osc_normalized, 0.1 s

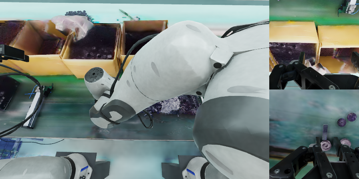R 311 159 13, 0 0 -100, -13 99 0, 29. L 346 427 380, 46 0 -89, -2 100 -1, 88. Camera 67 13 713, 46 1 -89, 3 -100 0

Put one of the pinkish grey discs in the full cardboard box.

[0.001, -0.002, 0.006, 0.000, 0.000, 0.000, 1.00, 0.000, 0.000, 0.000, 0.000, 0.000, 0.000, -1.00]
